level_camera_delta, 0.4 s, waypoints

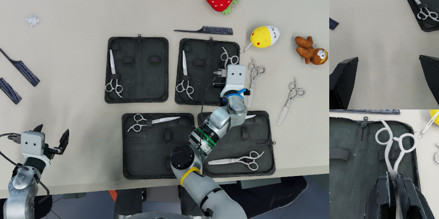R 212 803 267, 6 60 80, 100 -6 -3, 11. L -292 753 89, 14 54 83, 99 0 -17, 70. Camera 845, 2 98 19, 100 -2 0

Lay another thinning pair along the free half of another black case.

R498507503502498498489 L500500500500500500500
